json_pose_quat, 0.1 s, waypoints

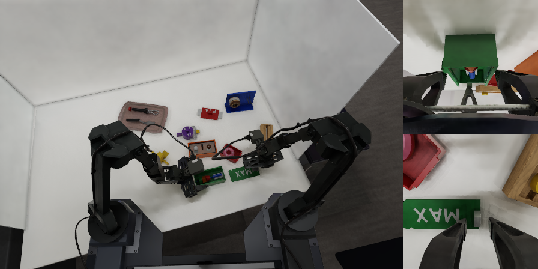R 201 -237 28, 0 -1 -100, 19 -98 1, 27. L 167 -6 41, 13 -72 -68, 99 17 1, 67. Camera -118 6 942, 47 -2 -88, -5 -100 -1
{"right": {"position": [0.201, -0.237, 0.028], "rotation": [0.004, 0.995, 0.098, -0.001], "gripper": 0.027}, "left": {"position": [0.167, -0.006, 0.041], "rotation": [0.309, 0.591, 0.700, -0.256], "gripper": 0.067}}

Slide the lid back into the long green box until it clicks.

{"right": {"position": [0.199, -0.237, 0.020], "rotation": [0.001, 0.994, 0.105, 0.001], "gripper": 0.028}, "left": {"position": [0.169, -0.006, 0.034], "rotation": [0.313, 0.591, 0.699, -0.255]}}
